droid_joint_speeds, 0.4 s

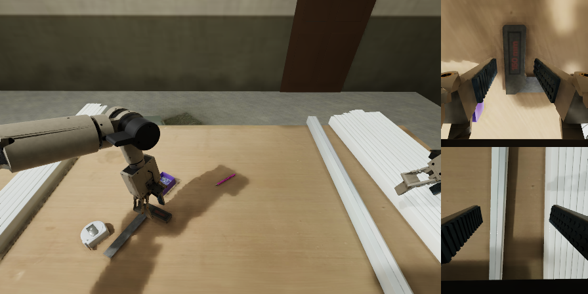R joints 59 58 99 81 -35 45 3, 493 -475 179, 26 0 -96, 0 -100 0, 76. L joints -31 98 41 -48 -139 74 76, 547 194 33, -3 -6 -100, -89 46 0, 46. Base. Camera 169 -2 586, 77 0 -63, 0 -100 0

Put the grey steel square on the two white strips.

[0.00, 0.00, 0.00, 0.00, 0.00, 0.00, 0.00, 0.00, 0.06, 0.00, 0.03, 0.00, 0.02, -0.06, 0.00, 0.39, 0.000, 0.000, 0.000]
